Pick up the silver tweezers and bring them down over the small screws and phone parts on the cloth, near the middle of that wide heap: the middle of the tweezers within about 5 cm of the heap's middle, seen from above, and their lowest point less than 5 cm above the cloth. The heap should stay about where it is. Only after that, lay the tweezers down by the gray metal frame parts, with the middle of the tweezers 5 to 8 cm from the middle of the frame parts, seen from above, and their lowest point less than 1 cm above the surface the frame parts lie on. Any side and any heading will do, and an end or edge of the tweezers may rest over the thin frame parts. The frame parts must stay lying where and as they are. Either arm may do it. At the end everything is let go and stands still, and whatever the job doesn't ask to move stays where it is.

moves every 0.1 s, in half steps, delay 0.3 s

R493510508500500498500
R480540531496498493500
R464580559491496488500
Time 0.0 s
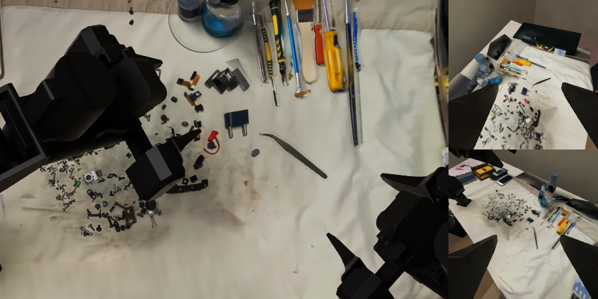C579 R537699270443564552567500574086 L490696301568564535546499411087

R454620579486494483500
R455652587484494481500
R469670586484492481500
R483676575482492483500
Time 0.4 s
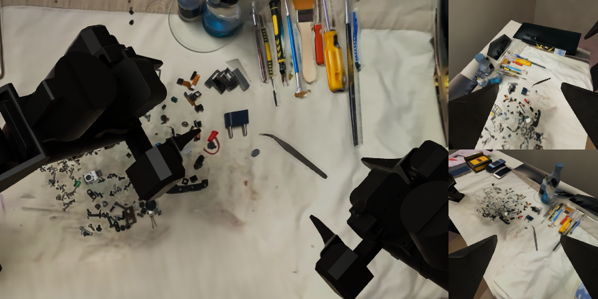C579 R533710278447570548566499575086 L490696301568564535546499411086

R496664558483494485500
R502632538487496488500
R504582520492496493500
R499532506
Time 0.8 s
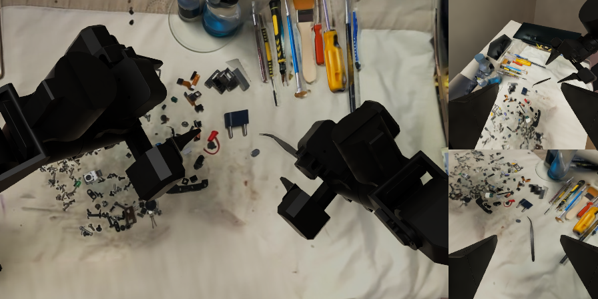C579 R528744293454581536563501578086 L490696301568564535546499411086

R498506502
hold
hold
hold
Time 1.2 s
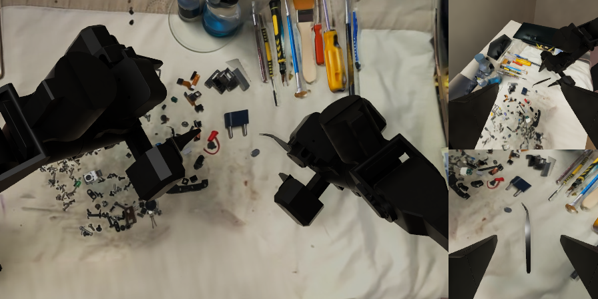C579 R529759297457585531562503579086 L490696301568564535546499411086

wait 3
R500502500500500500460 L495490497502500498500
R498506500500500500460 L489480494505500493500
R496506501500500500460 L484472491506500491500
R498506500500500500473 L486472491506500491500
R496506501500500500495 L486474491504500491500
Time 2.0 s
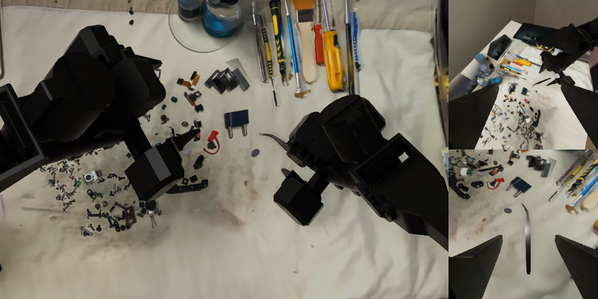C579 R529759297457585531562503579060 L489695301569563535546499411086

R498508500 L488478492505500493500
R498508500 L488476492504500491500
R498508500 L486476493504500491500
R498510500 L486474493504500491500
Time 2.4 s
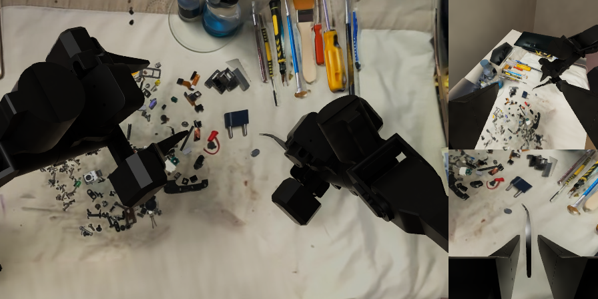C579 R528760297457585531561503579023 L486690299573558538546500411086

R498510500 L486474491505500493500
R498510500 L486474491504500491500
R498510500 L486472491506500491500
R498510498 L489480494505500493500
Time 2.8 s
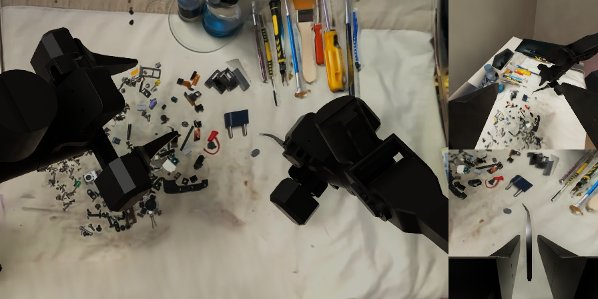C579 R528762297457585531561502579023 L483685298576552539546500411086

R498508498 L489480494505500493500
R500510500 L488476492504500491500
R500508500 L486472491504500491500
R500508500 L486474491504500491500
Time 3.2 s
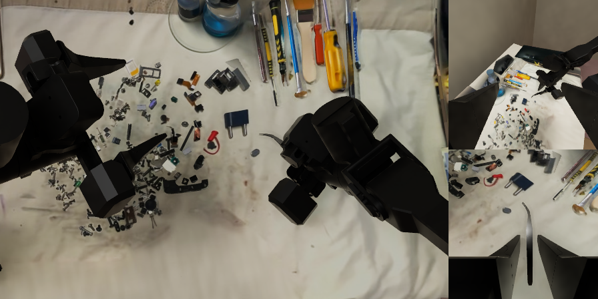C579 R527763298457585531561502579023 L481680296578547541546500411086

R500506500 L491482494503500495500
R502508498 L497494497
R502506498
R500504500500500500477
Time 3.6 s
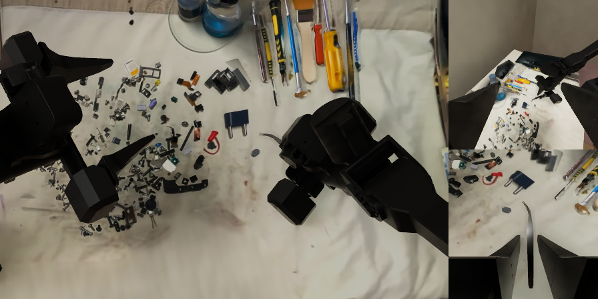C579 R527764298457585531561502579023 L478675295581541542546500411086

R500502500500500500477
R500502500500500500490
R500502500498500500492
R502502500498500500492
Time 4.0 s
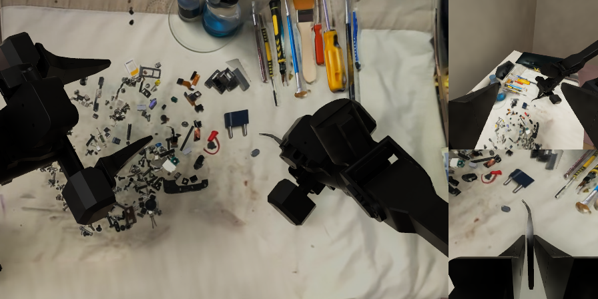C579 R527765298457585531561502579010 L478675295581541542546501411086

R500500500500500500492
R500492498
R500484498
R498478500
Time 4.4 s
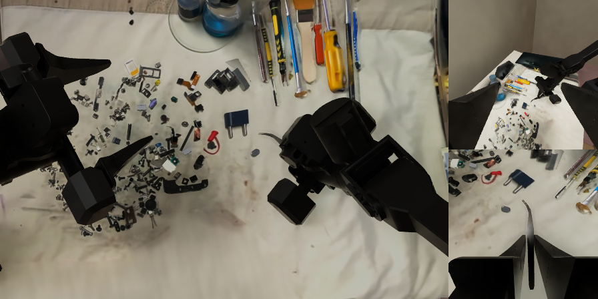C579 R527765298456584531561503579009 L478675295581541542546501411086

R498482502
R496486501
R494486499
R492484500
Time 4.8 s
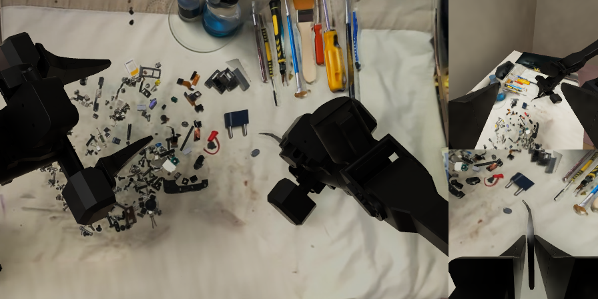C579 R527763298457585531561502579009 L478675295581541542546501411086

R492486502
R492486502
R494488501
R494488501
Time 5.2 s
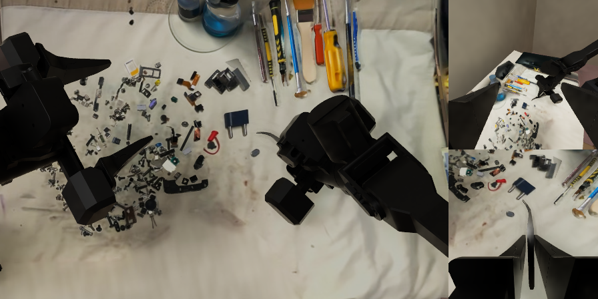C579 R526761297457585531561502579009 L478675295581541542546501411086

R494490501
R494488499
R494490499
R494490501
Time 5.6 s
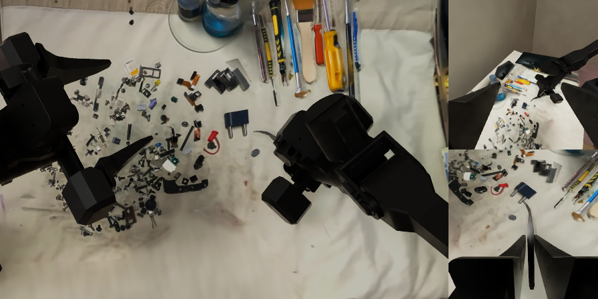C579 R525759297457585531561503579009 L478675295581541542546501411086

R494488501
R494490501
R494490499
R494488501
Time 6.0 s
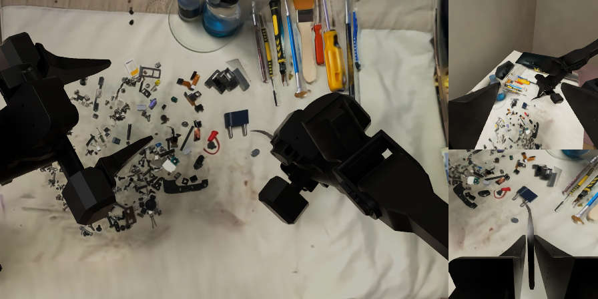C579 R524757297457585531561503579009 L478675295581541542546501411086

R496492501
R496494501
hold
hold
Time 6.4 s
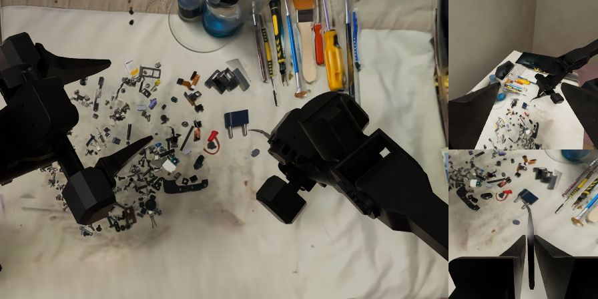C579 R523756297457585530561503579009 L478675295581541542546501411086

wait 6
R475498507503498503492
R408492518513492512492
R327484521523486524492
R270480504530484535492
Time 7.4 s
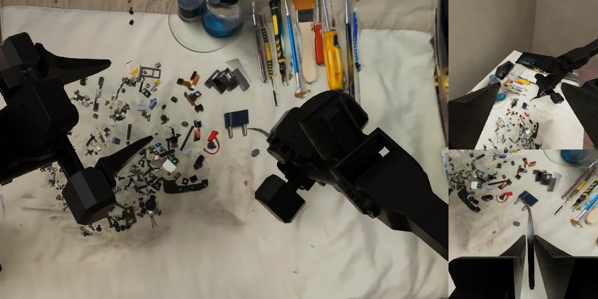C579 R522755298456585531561502579009 L478675295581541542546501411086

R262484477526482537492
R294486456520484535492
R369492461511490524492
R447498481504496511492
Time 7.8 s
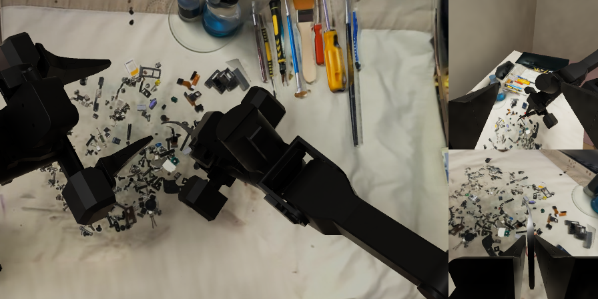C579 R486754300440570538553499585009 L478675295581541542546501411086

R492498500
hold
hold
hold
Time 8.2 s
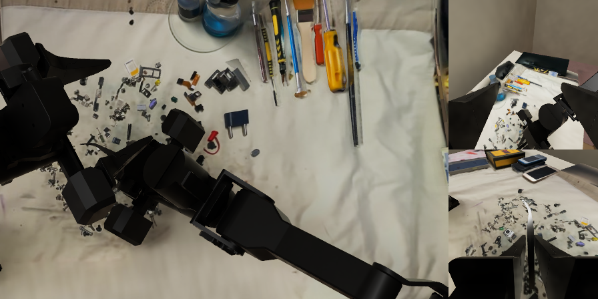C579 R463753293429559539548500588009 L478675295581541542546501411086

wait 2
R510504508501498496492
R537510531499496488492
R576520557497494476492
R612524574493492469492
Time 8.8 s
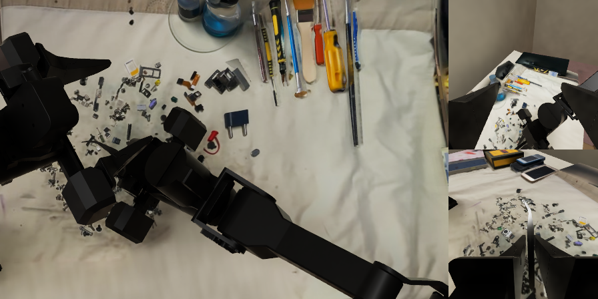C579 R464753294429559539548500588009 L478675295581541542546501411086

R635522575489490466492
R647520567483488469492
R646512551480486476492
R634506533482488481492
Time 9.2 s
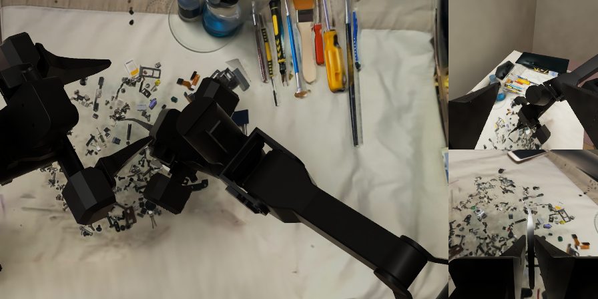C579 R481757305438571533543496590009 L478675295581541542546501411086

R604500519485490487492
R563498507491494494492
R523498501
R504500499
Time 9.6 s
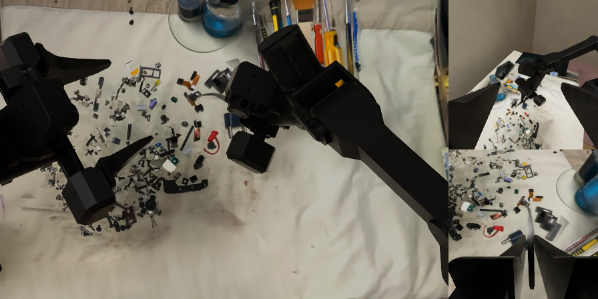C579 R509759315448583519536502593009 L478675295581541542546501411086

hold
hold
hold
hold
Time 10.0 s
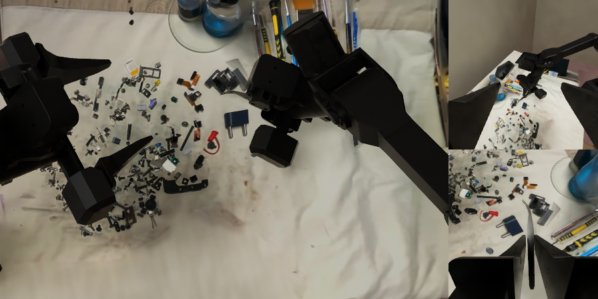C579 R514758316448584515534504594009 L478675295581541542546501411086

R500506498
R498512498
R500514500
R500512500
R500512500
R498510500
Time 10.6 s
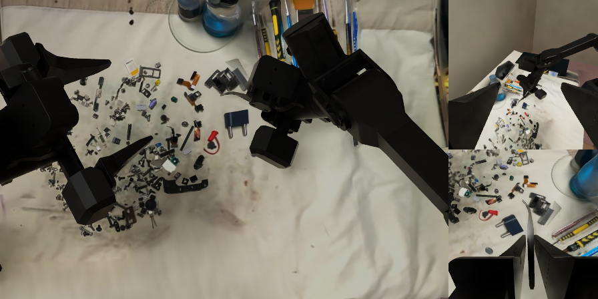C579 R514759315448584515534504594009 L478675295581541542546501411086

R498510500498500498492
R500510500
R500508500
R500508500
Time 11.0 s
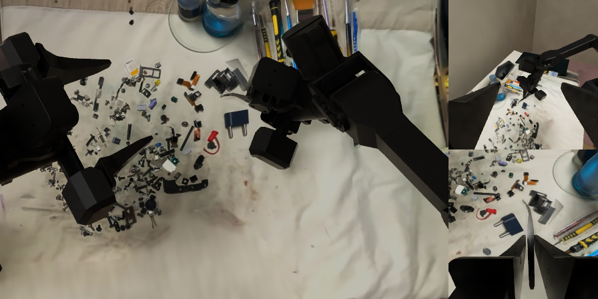C579 R514761315448584515534504594009 L478675295581541542546501411086

R500510500
R500512500
R500512500
R500512500
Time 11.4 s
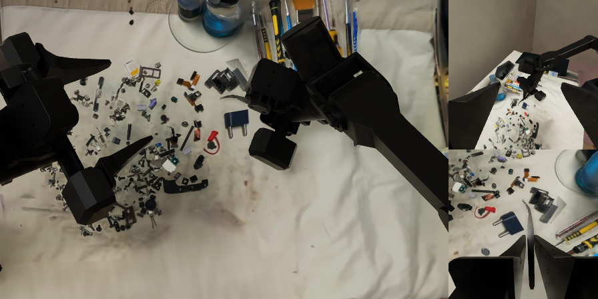C579 R514763315449585514534505594009 L478675295581541542546501411086

R500506500
hold
hold
hold
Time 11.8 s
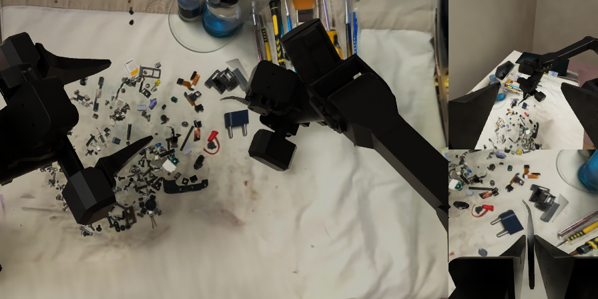C579 R514765315449585514534505594009 L478675295581541542546501411086

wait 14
R500500500500500500514
R500502500500500500511
R500500500500500500510
hold
hold
